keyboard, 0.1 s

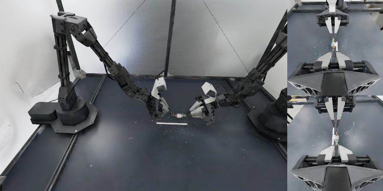R 218 509 507, -86 51 2, 3 0 100, 5. L 118 490 507, 82 57 -1, -2 1 -100, 7. Camera 552, 0 61 79, 100 0 0

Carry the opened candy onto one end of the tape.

R> d6 f2 s3 x5 L> d7 f1 s3 x6
